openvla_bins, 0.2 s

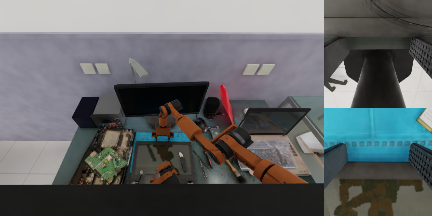R 4 212 932, -1 61 79, 100 2 0, 71. L 8 430 763, 0 65 76, 100 1 -1, 71. Base. Camera 864, 0 -64 -77

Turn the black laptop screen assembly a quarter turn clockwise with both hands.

131 126 128 127 128 127 255 129 128 127 128 128 128 253 128 128 128
